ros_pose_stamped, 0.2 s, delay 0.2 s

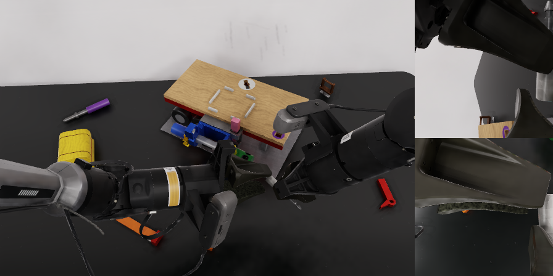R 272 -84 117, 17 48 -86, 49 -80 -35, 11. L 289 -47 116, 25 -92 -29, -27 22 -94, 29. Camera 14 19 567, 62 2 -78, -1 -100 -3
right_pose: {position: {x: 0.2715, y: -0.0843, z: 0.1175}, orientation: {x: -0.937, y: -0.229, z: -0.145, w: 0.220}}
right_gripper: {position: 0.0114}
left_pose: {position: {x: 0.2893, y: -0.0471, z: 0.1160}, orientation: {x: -0.189, y: 0.782, z: -0.594, w: 0.018}}
left_gripper: {position: 0.0294}

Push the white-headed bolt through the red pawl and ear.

right_pose: {position: {x: 0.2715, y: -0.0845, z: 0.1175}, orientation: {x: -0.937, y: -0.229, z: -0.145, w: 0.220}}
right_gripper: {position: 0.0000}
left_pose: {position: {x: 0.2933, y: -0.0609, z: 0.1103}, orientation: {x: -0.192, y: 0.783, z: -0.591, w: 0.022}}
left_gripper: {position: 0.0284}
